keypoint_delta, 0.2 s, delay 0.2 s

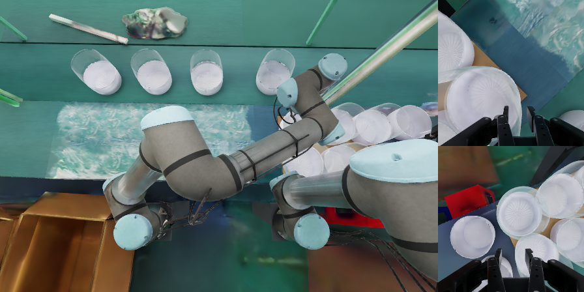R 762 642 172, 0 100 0, -92 0 39, 44. L 324 776 342, 0 100 0, -71 0 71, 34. Camera 910, 0 97 23, 100 0 0

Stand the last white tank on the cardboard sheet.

R500500500496500502504500498 L500487500491499506504500494
